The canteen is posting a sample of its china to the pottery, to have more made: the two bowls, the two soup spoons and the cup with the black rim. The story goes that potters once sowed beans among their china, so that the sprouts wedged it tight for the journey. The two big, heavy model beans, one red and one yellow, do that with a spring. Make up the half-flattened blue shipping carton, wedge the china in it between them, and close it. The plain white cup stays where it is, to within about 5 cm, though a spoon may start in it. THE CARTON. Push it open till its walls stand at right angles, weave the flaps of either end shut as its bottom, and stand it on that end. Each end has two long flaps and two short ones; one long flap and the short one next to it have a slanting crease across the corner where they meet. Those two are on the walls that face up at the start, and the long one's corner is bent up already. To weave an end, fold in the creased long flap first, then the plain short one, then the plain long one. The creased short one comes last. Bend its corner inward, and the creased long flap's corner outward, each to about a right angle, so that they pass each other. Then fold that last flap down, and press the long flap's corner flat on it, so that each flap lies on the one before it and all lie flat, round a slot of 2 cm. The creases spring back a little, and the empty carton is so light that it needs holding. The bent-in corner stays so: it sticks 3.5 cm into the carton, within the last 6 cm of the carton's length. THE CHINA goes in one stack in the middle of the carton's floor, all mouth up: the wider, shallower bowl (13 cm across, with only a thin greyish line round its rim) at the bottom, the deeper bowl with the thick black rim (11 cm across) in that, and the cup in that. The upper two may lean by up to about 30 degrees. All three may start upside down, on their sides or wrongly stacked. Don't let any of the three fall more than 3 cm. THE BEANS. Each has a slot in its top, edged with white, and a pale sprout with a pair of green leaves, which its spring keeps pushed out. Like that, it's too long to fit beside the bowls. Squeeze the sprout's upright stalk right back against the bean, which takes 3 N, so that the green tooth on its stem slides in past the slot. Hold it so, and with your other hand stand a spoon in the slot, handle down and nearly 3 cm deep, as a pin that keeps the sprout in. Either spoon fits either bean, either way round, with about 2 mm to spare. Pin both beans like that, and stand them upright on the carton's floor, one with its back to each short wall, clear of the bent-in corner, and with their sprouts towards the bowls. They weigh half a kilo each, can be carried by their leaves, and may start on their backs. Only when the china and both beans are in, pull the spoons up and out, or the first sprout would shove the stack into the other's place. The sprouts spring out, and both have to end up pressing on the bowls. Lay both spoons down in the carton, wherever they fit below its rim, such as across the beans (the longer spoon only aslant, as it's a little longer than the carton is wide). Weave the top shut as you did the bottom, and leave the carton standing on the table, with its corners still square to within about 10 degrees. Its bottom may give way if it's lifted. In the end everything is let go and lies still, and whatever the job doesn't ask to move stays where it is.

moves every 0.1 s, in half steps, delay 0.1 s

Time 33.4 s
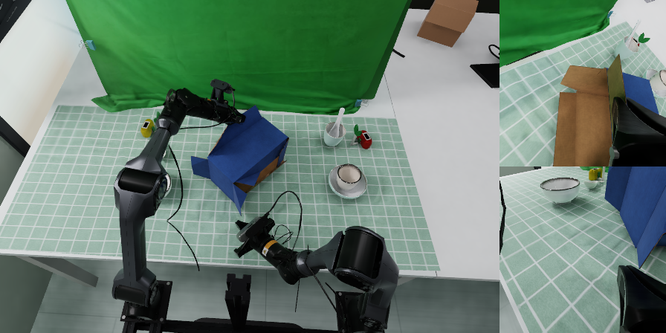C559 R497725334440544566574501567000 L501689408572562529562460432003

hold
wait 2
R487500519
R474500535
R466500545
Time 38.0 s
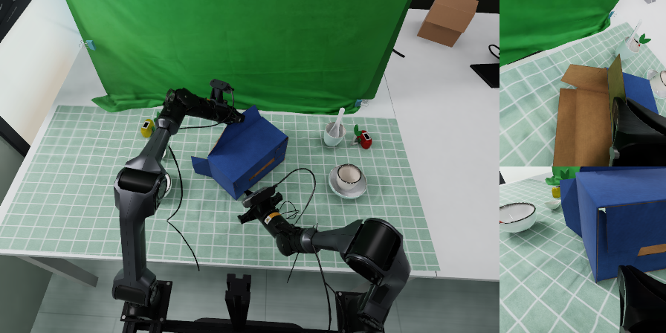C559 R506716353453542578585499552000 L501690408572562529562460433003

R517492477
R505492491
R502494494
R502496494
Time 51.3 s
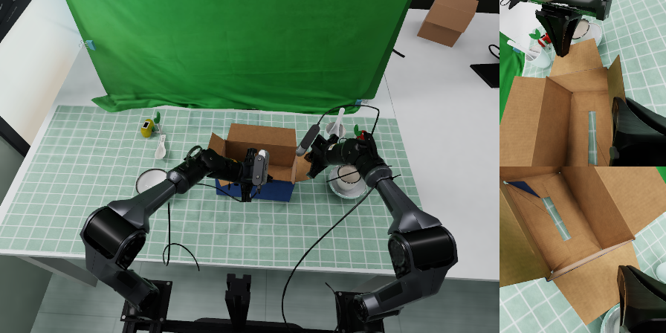C559 R550697375469584545557478579000 L520694355575564517488538408003

R499490497
R499490497
R499490497
R499490497
R499490497
R499494497
R498496499
hold
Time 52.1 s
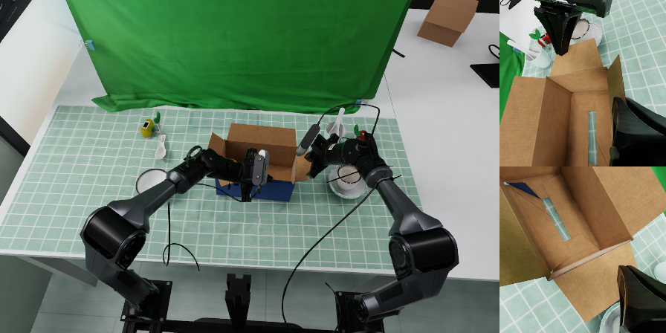C559 R550696375470584545557477579000 L520694355575564517488538408003

hold
R500486500 L502500501500500500514
R501476498 L502500501500500500508
R536472490498524506514 L502500501500500500514
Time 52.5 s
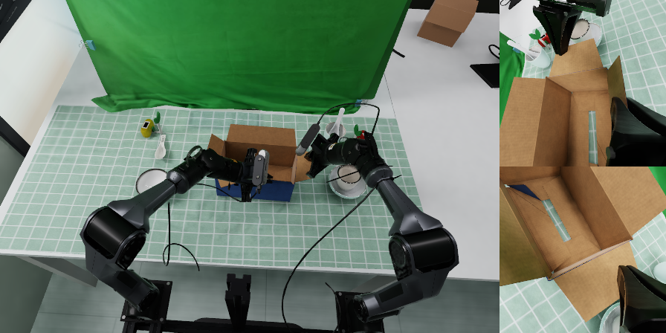C559 R550694375470584545557477579000 L520694355575564517488538408012

R575476483497548509513 L499500502500500500509
R605494477493566514517 L499500502500500500515
R620516474488572515510 L499500502500500500511
R622532475488574515513 L484488498500500500505
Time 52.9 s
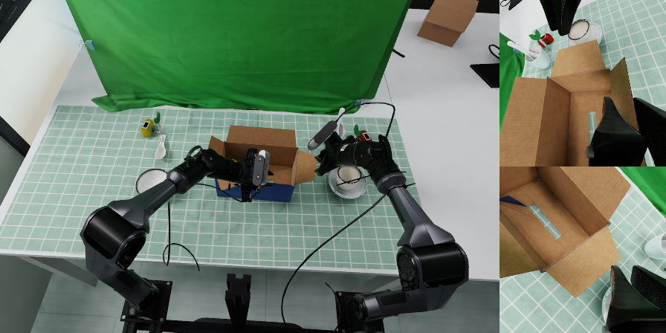C559 R563692371479584550579485560020 L521693355575564517488538408029

R621536479489574513509 L468476495
R620542482489574513510 L457466490
R618548486489574513506 L448466489
R611564494486572514500 L412470497493480502500
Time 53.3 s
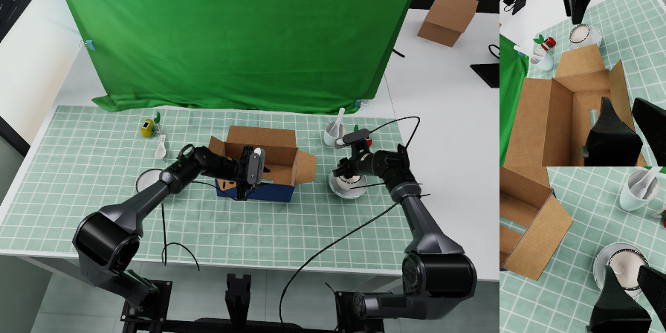C559 R582698367494587548597494523034 L516687354576563517487540409030

R606578501484570513500 L376472505491462501500
R571564505488546508500 L350494513485446501500
R537540503494524504500 L341516516480438503500
R515518501497506501500 L340538518475434504500
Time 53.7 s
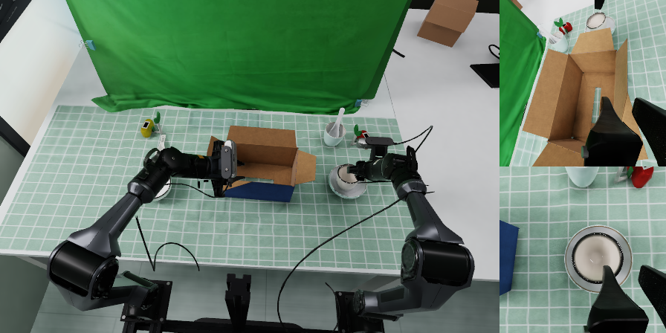C559 R594706367502590543600501493034 L494682356570563534511537408030

R508510501 L340550518471432502500
R508510503 L342558518470430502500
R506512502 L344560517467428498500
R506510502 L347566516465428496505
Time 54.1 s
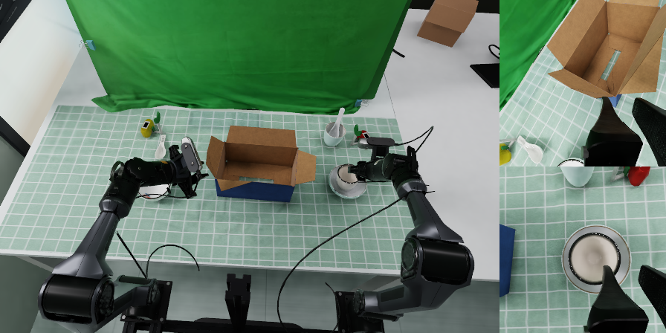C559 R595706367503590543600501492034 L467688360552570549547525415030

R506510502 L347568516463428495505
R506510502 L350574515460430492500
R506510502 L351580515457432488500
R506510502 L355590517454436485500
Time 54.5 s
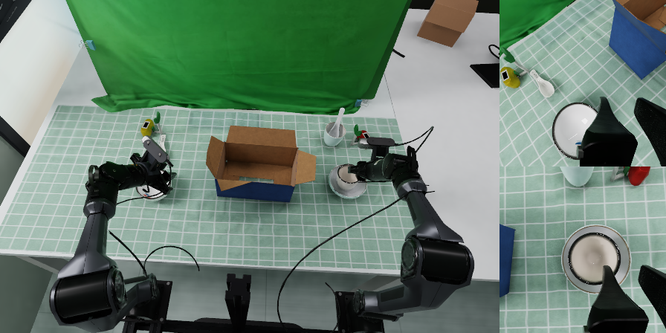C559 R595706367503590542600501492034 L442697363534578553578509437034

R504510501 L356590519455438483500
R503508503 L365592525456442481500
R501504503 L372598529456446481500
R501504503 L417570516469466486500
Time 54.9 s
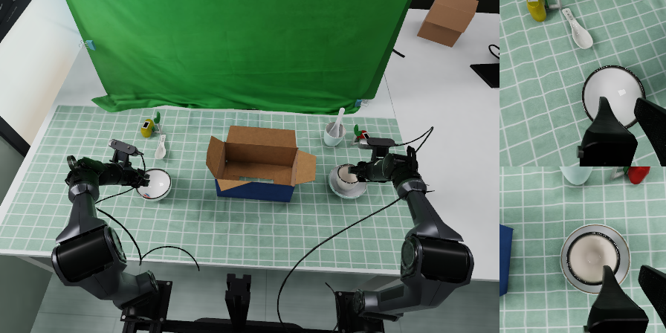C559 R595707367503591542600501492034 L419712368526587543594489467034

R501504503 L460540504483482494500
R501502503 L489518496492494497500
L495512496494496498500
L497512497
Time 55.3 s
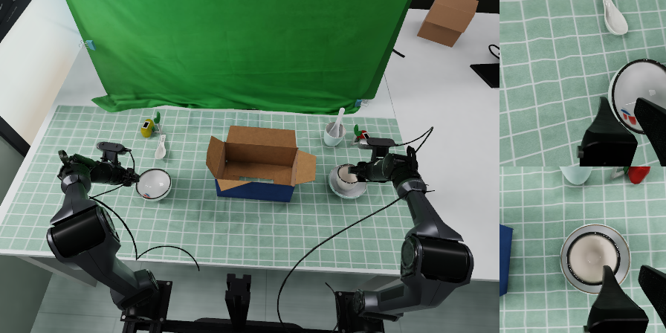C559 R595707367503591542600501492034 L414716369524588540596485474034

L497512497
L498512495
L498512495
L498512495
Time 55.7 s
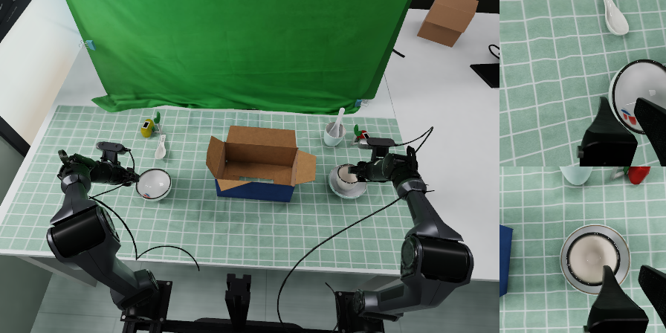C559 R595707368503591542600500492034 L414715369524589540596485475034

L498512495
L498512495
L499510497
L501508498
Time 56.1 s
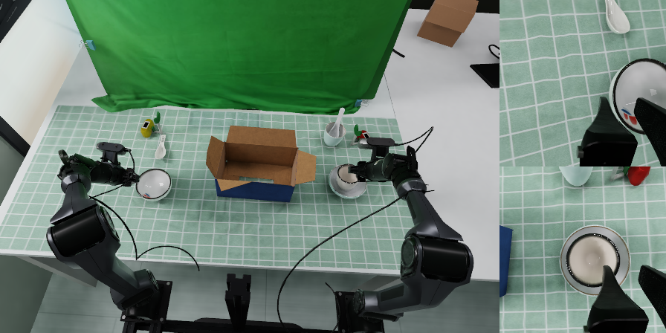C559 R596707368503591542600500493034 L414716369524589539596484475034

L501504498
hold
hold
R502514505
R502528511
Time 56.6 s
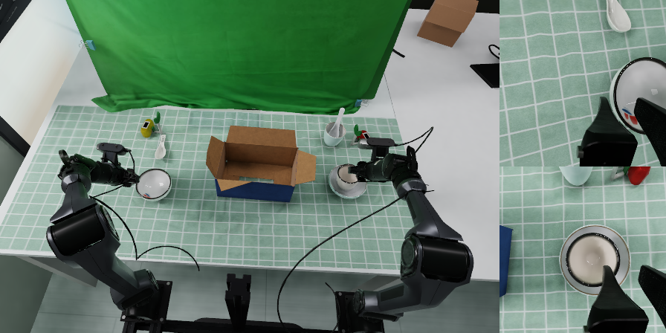C559 R596708368503591542600500493034 L414717369525589538596484476034

R503536516
R501538520
R501536520501502503500
R501536520
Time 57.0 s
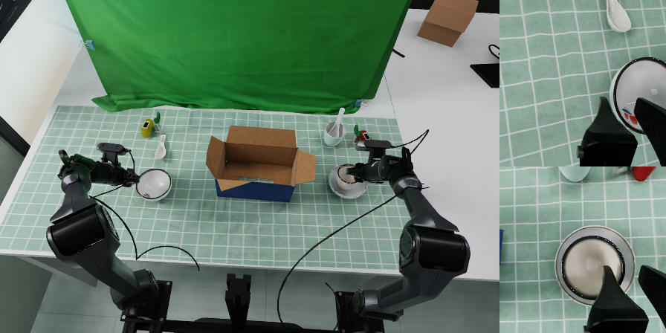C559 R596714371503591542600500492034 L414717369525589538596484476034

R501522513
R499510508
hold
hold
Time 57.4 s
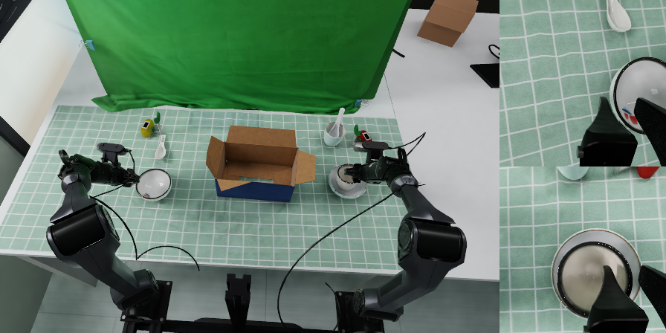C559 R596718372503591542600501492034 L414717369525589538596484476034

hold
R499498502502500501466
R499498502500500500466
R500500500500500500481
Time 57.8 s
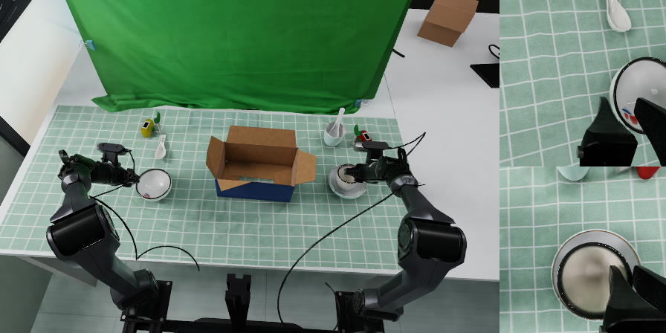C559 R596717372502591542600501492008 L414717369525589538596484476034

R500500500500500500492
R498500499500500500492
R500500500500500500492
R498492499
R498484499
R500484500
R498486499
R498486499
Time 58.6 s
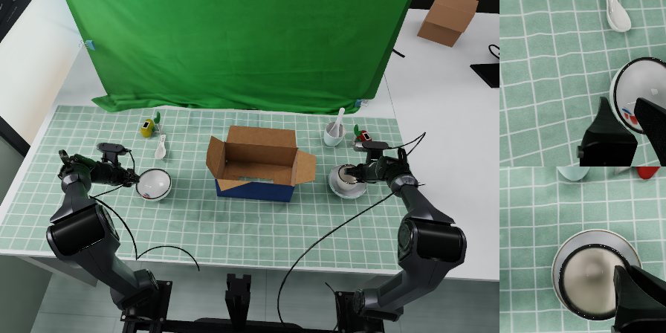C559 R596717372502591542600501492008 L414717369525589538596484476034

R500486500
R500486500
R499486502
R500486500
R500486500
R500486500
R500486500
R499486502
R499486502
R499488502
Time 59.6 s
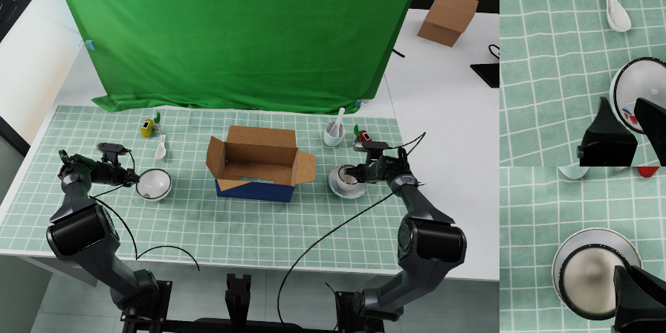C559 R596717372502591541600501492008 L414717369525589538596484476034

R500488504
R500488504
R500468504
R500448504
R499432504
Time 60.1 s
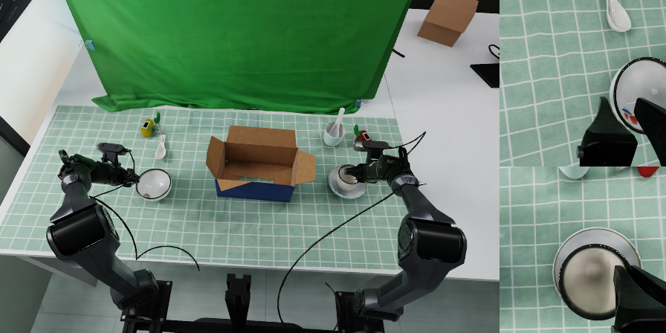C559 R596715372502591541600502492008 L414717369525589538596484476034

R501428503
R500430500
R501432498
R482446463508504501492
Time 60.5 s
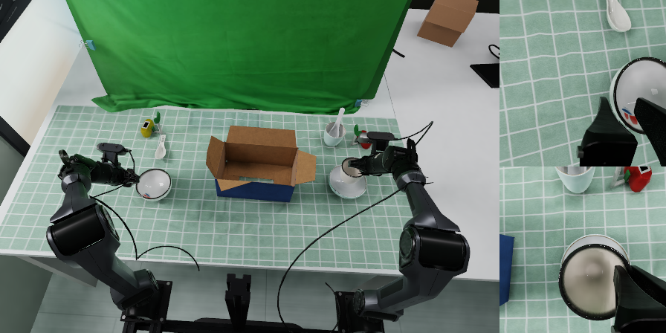C559 R596704372502591541600502492008 L414717369525589538596484476034

R460458430512508502492
R446486403511508504492
R437510400511504506492
R440530403509502505492
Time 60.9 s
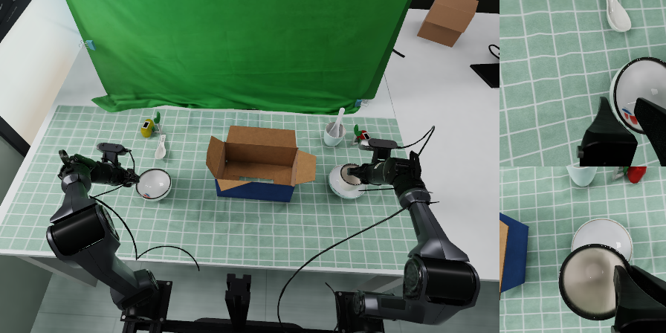C559 R589701357501590544599504489008 L414717369525589538596484476034

R442542408509500505492
R449558419500498504492
R454574428494498504492
R470564459
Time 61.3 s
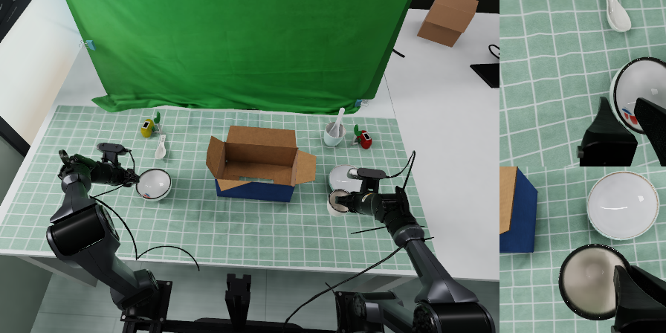C559 R579711340498591542599507490008 L414717369525589538596484476034

R486550486
R496538505506500500492
R498540510506498500492
R499532508
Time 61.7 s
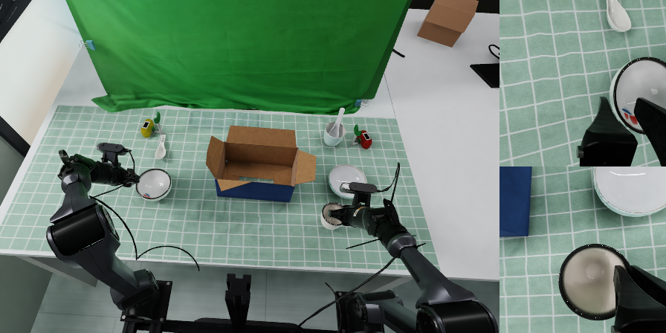C559 R578719338498591542599507490008 L414717369525589538596484476034

R497520508
R497508508
R499508504
R499508502
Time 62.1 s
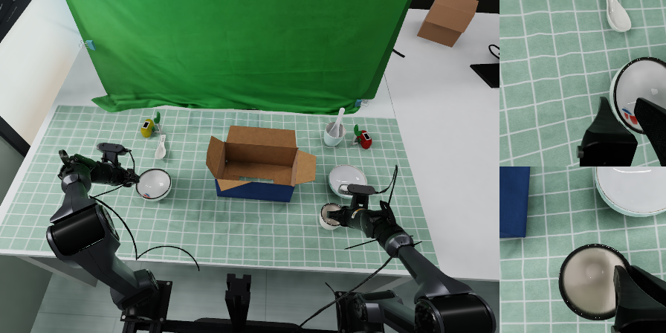C559 R578721339497590543599508490008 L414717369525589538596484476034

R500508500
R500508500
R500506500
R498508499
R500508500
R500508500
R498506499
R500508500
R500508500
R498508499
R500508500500500500514
R500508500500500500505
R500508500
R499508497
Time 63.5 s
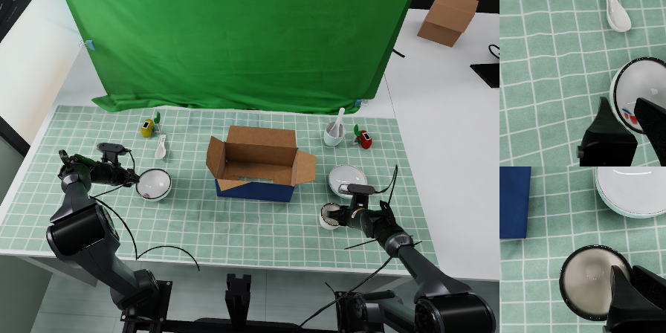C559 R578721339497590544599508490013 L414717369525589538596484476034

R499508497
R499508497
R499506497
R499506497498500499512
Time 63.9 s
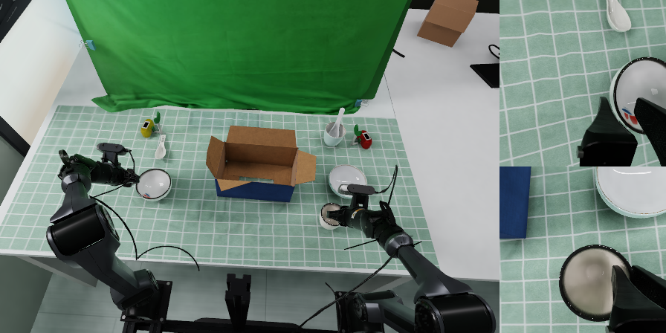C559 R578721339497590544599508490013 L414717369525589538596484476034

R499506497498500499512
R501506498498500499507
R501506498
R499506497
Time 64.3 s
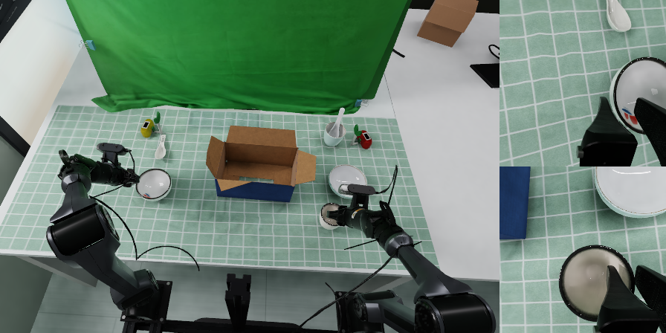C559 R578721339497590544599508489025 L414717369525589538596484476034

R498506499
R499484491
R500462483
R500444477
R501436475
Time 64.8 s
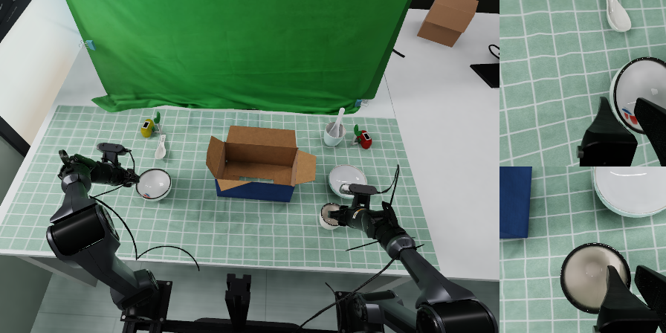C559 R578716337498590544599508489025 L414717369525589538596484476034

R500436477
R499438480
R497438484
R497438484
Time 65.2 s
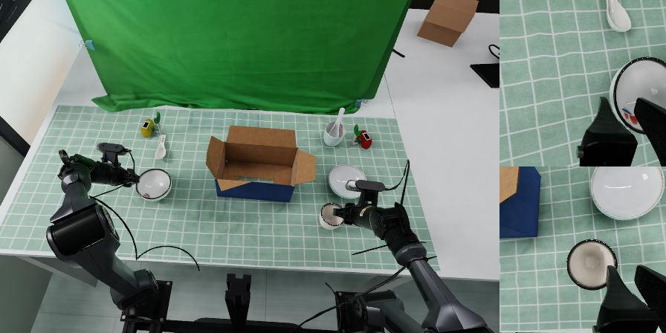C559 R578706335498590544599508488025 L414717369525589538596484476034

R524458511506516507505
R550480538517536511505
R569512562516548514506
R575536579512550515500
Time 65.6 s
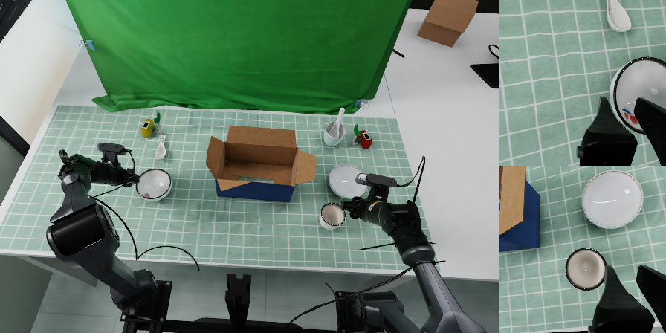C559 R585700339502586550596512475031 L414717369525589538596484476034

R574560583503546514500
R569570585499542515500
R561572584500536513500
R554576584498532512500
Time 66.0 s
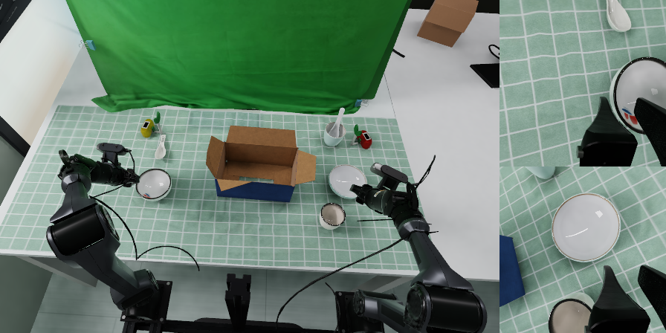C559 R596713352507588546586518452032 L414717369525589538596484476034

R534550557499520508500
R518522532500510504500
R505502515
R503498510
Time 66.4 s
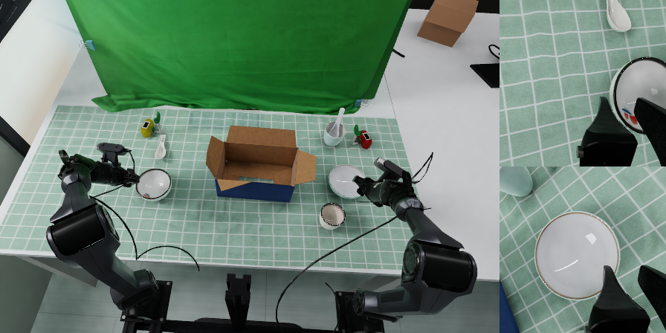C559 R600720358508589544581520445032 L414717369525589538596484476034

R502500507
R502498507
R502498507
R502498507
R502498505
R502500505
R502500505
R500500504
R500498504
R500498504
R500498504
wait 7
R502512505 L502512505
R504524512 L505524508
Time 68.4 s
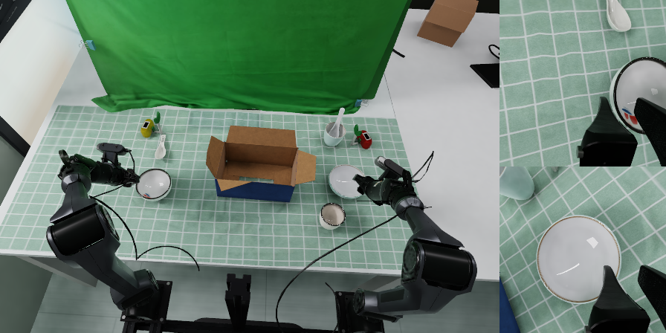C559 R601720359508589545581521445032 L414717369525589538596484476034

R506532517 L508534514
R506532517 L508536518
R507532515 L509534522
R509532516 L509532522506500502500
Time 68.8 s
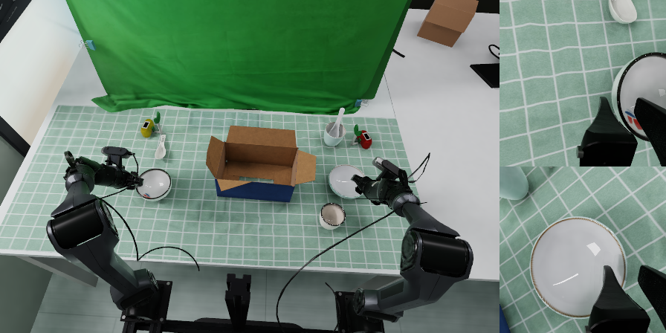C559 R601726362508589545580521444032 L416724369526590536595482476034

R507520511 L504520518
R504510506 L501508513
L498500510
L499498508
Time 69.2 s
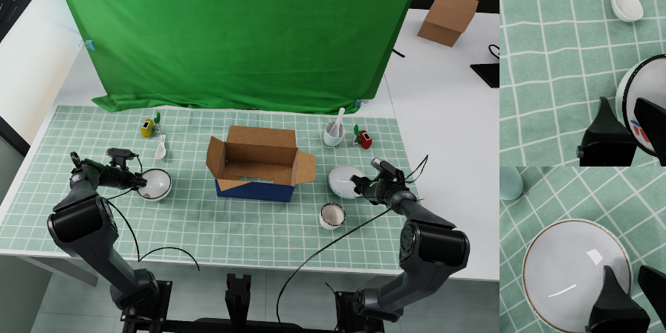C559 R602728363508589545580521444032 L416726370526590536595482476034

L499498508
L499498508
L499498508
L499498508
L497498508
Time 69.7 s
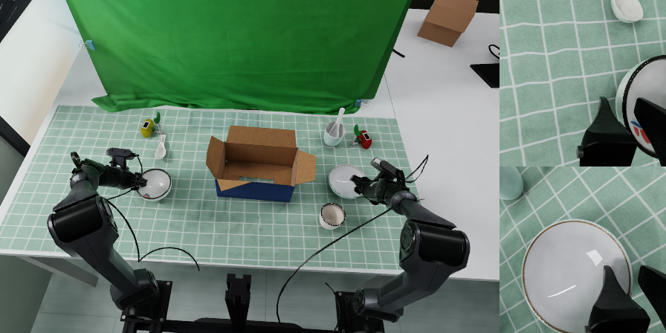C559 R602728363508589545581521445032 L416726371526589537595483476034

L499498504
hold
hold
R500500500500500500467 L499500502500500500466
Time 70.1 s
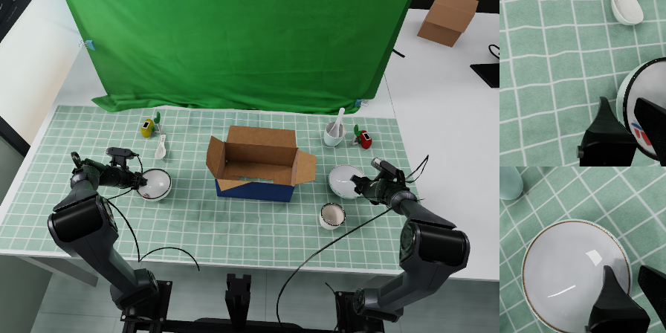C559 R602728363508589545581521445032 L416726371525589537596483476034

R500500500502500501467 L499500502500500500466
R500500500502500501482 L499500502500500500481
R501502498500500500490 L499500502500500500491
R500502496498502499490 L499500502500500500491
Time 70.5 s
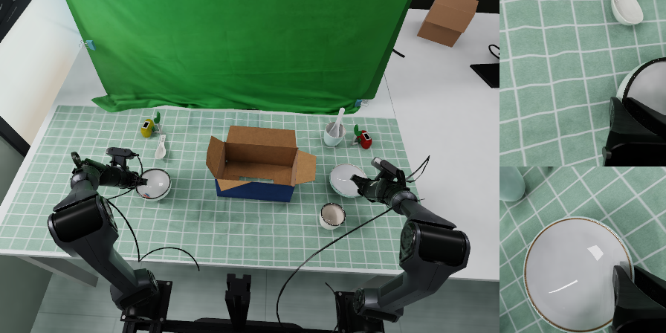C559 R602728364508589546581521445010 L416726371525589537596483476010

R500502496500502500490 L499500502500500500491
R499494497 L499492502
R497486497 L499484502
R497486497 L499484502
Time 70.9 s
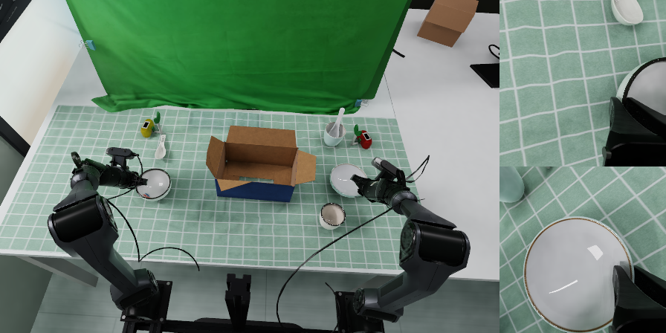C559 R602728364508589546580521444010 L416726371525589537596483476010

R497488497 L497486503
R499488497 L499486502
R498488499 L499486502
R498488499 L499486502
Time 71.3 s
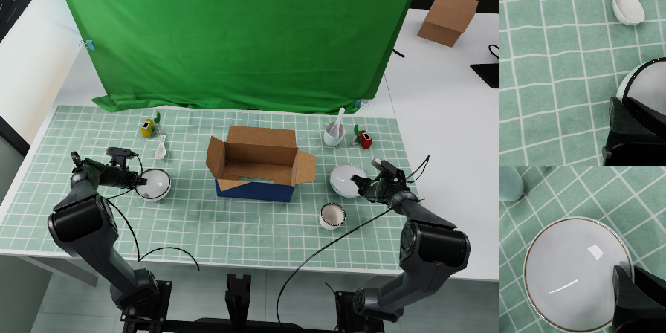C559 R602728363508589545580521444010 L416726371525589537596484476010

R498488499 L499486504
R498488499 L499486502
R498488499 L499486502
R499488502 L499486502
R499490504 L499486502
R499494504 L499486504
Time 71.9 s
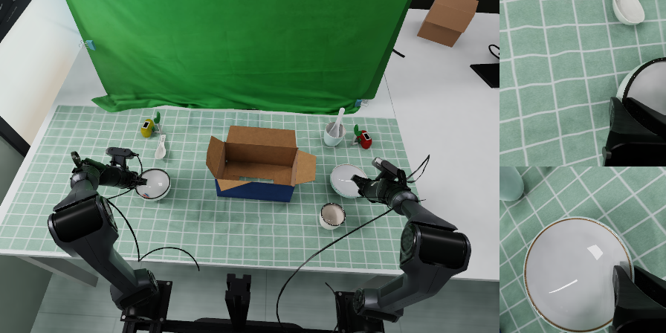C559 R602727363508589545580521444010 L416726371525590537596484476010

R499496502 L499486502
L499488502
R499496502 L499490502
R499496502 L499490502
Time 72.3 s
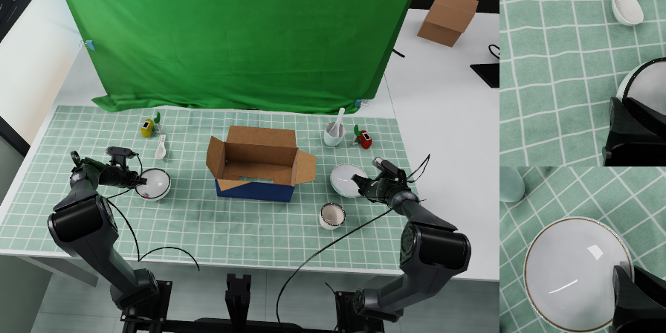C559 R602727363508589545580521444010 L416726371525590537596483476010

L499490502
L499490502
L499490502
L499490502
L499494502
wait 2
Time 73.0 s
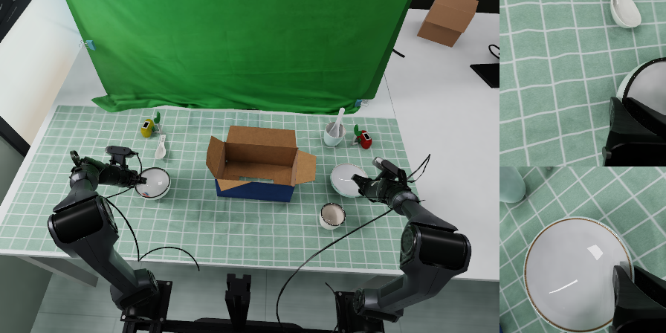C559 R602726363508589545580521444010 L416725372525589537596483476010

hold
R499480502
R499460502
R485418484510496497490
R473384464520494492490
R448372457524488492490
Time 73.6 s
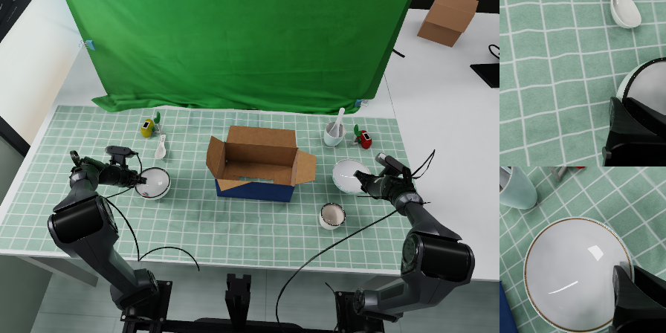C559 R601713362509586551581523447010 L416725372525589537596483476010

R429378457524482492490
R406392465519474494490
R395400474515470493490
R381410488509466493490
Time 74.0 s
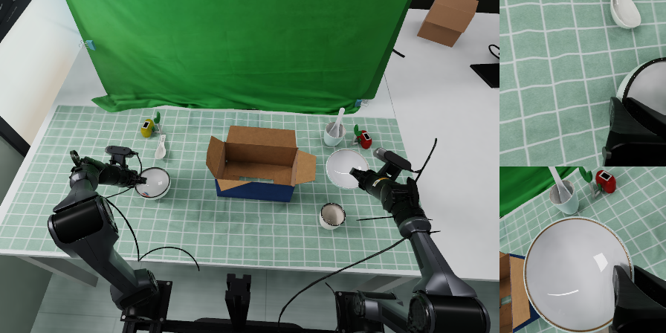C559 R586693356504577563589526462010 L416725372525589537596483476010

R374414500507464494490
R365428512501466492490
R361440517497468490490
R359464531490474488490
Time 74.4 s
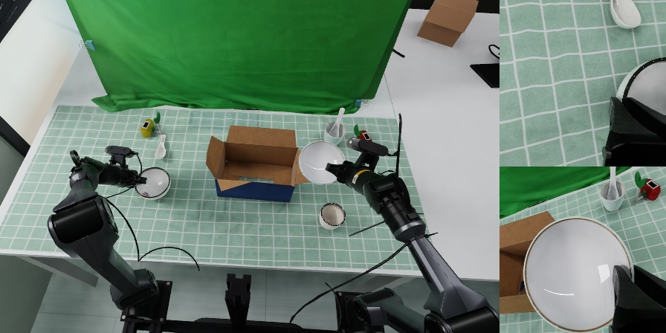C559 R563678357493575565596523484010 L416725372525589537596484476010

R358482539487480484490
R362508551486488480490
R367524560487494478490
R387554574487504476490
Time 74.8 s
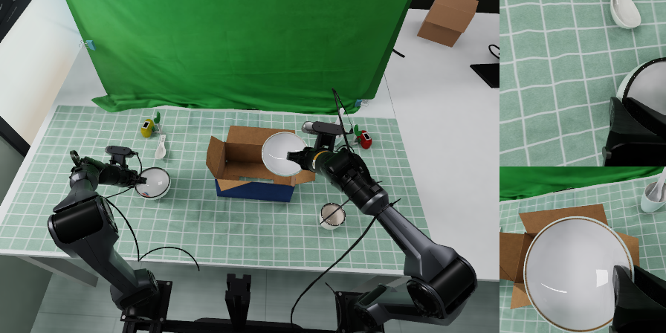C559 R538676365493580559599514493010 L416725372525589537596484476010

R404578582486510474490
R445562556490510481490
R481536527496508488490
R502510507500504496490
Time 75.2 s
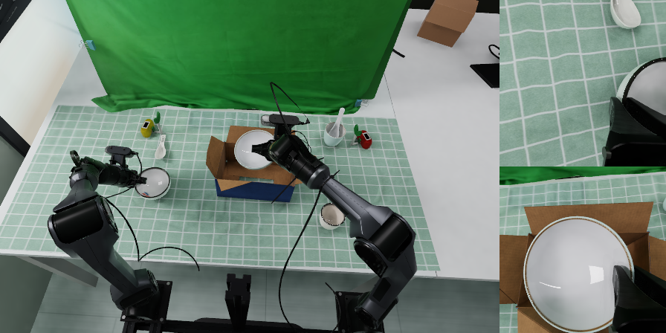C559 R525687374503584553599503490010 L416725372525589537596484476010

R505498504
R505500504
R505500504
R503498503
R503500503
R503500503
R503498503
R503498503
R503500503
R503500503
R503498503
R500516504497498497490
R498534506492496493490
R498552506486494491490
